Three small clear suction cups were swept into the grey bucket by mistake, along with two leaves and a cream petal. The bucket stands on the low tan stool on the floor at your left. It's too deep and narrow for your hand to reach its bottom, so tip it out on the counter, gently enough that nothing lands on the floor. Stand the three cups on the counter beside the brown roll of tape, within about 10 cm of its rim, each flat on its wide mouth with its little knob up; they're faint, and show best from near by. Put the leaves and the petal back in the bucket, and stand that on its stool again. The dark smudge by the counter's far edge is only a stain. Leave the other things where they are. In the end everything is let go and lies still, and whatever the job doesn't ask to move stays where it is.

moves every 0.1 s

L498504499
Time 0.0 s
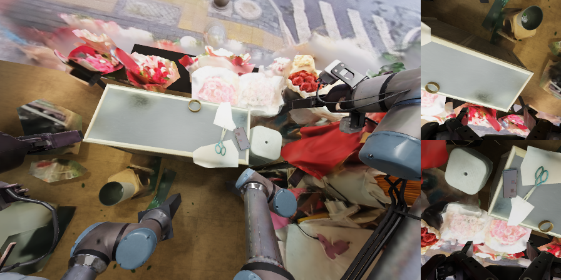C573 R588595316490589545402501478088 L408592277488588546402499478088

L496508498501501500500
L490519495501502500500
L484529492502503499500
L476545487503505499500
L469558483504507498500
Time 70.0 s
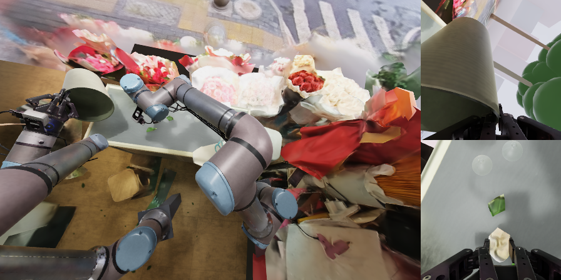C573 R434686334500600500535500406033 L367621332517498599452412506006

R499492499494513504490
R498486500490520507490
R493479498486529509490
R488471498484536512490
R481467495481540513490
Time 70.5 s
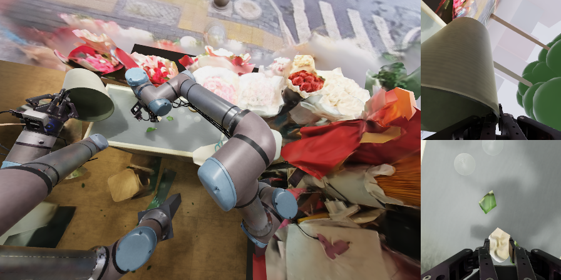C573 R433682333492599490513491401033 L367621332517498599452412506006

R476465494480543514490
R471464492479544514490
R469463492479544515490
R467463492479545515490
R467463491479545515490
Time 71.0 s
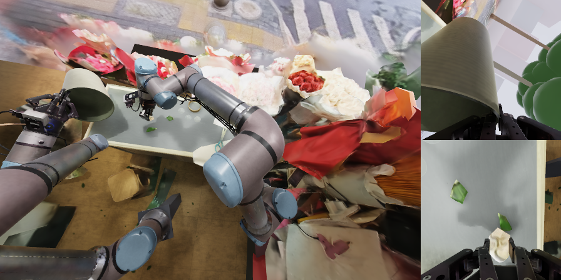C573 R425673330469593478472469409033 L367621332517498599452412506006

R466463491478545515490
R466463491478545515490
R466463491478544515490
R467463491478544515490
R467463491478544515490
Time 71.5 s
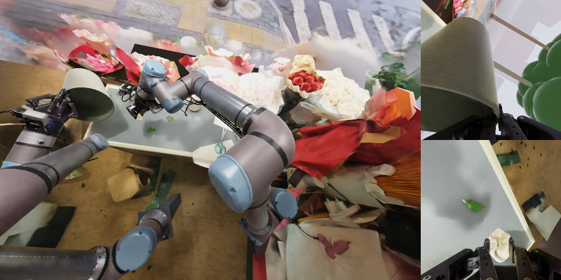C573 R414663327445581479442445440033 L367621332517498599452412506006

R467463491478544515490
R467463490478544515490
R467463489478544515490
R467463490478544515490
R467463490479544515490
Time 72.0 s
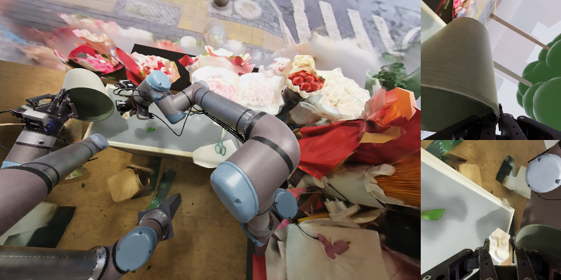C573 R404653325427568492434427484033 L367621332517498599452412506006

R467463491479545515490
R467463491479545515490
R467465491479545516490
R468466492478545516490
R468475496478545516490
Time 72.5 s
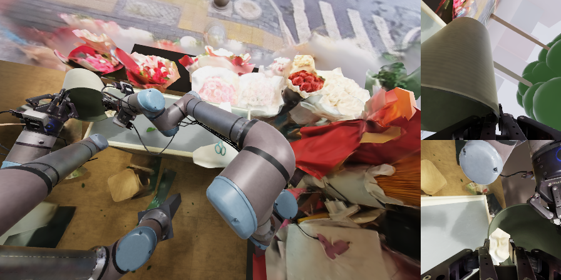C573 R394643322419557515449419530033 L367621332517498599452412506006

R468483500478544516490
R465494507481540514490
R463504513483536513490
R460513518487528510490
R457520522491521508490
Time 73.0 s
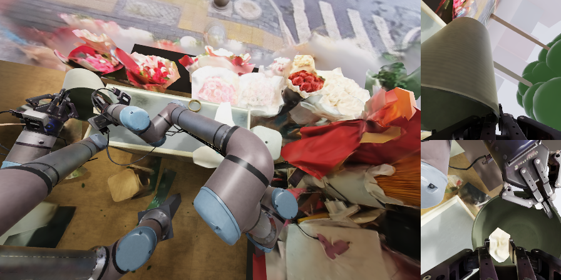C573 R384642324422551537478423560033 L367621332517498599452412506006

R458523523494513505490
R459524523497507503490
R467520518498504501490
R474516515
R483510509500501500516
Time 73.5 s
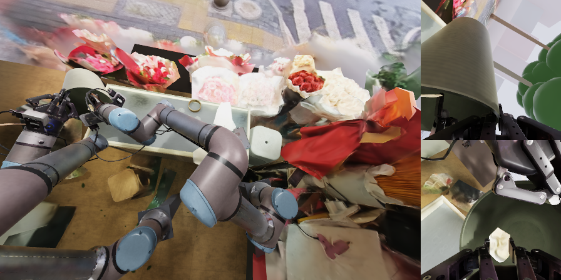C573 R373649330424550542486425565033 L367621332517498599452412506006

R489506506500500500516
R494502503500500500516
R497500502500500500516
R498499501500500500512
hold
